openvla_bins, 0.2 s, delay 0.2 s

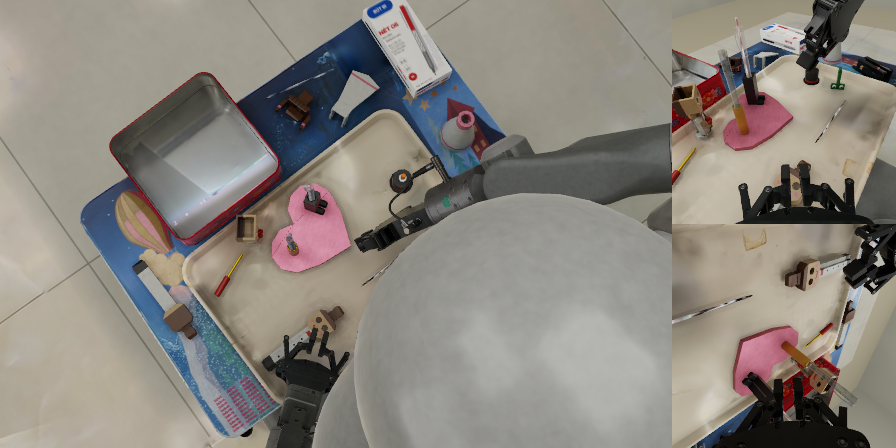R 44 21 1141, -63 30 71, -59 42 -69, 9. L -24 160 1158, 24 -84 48, 97 26 -4, 9. Camera 1241, 0 -16 -99

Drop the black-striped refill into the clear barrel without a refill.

132 129 132 145 132 105 31 128 128 128 128 128 128 30
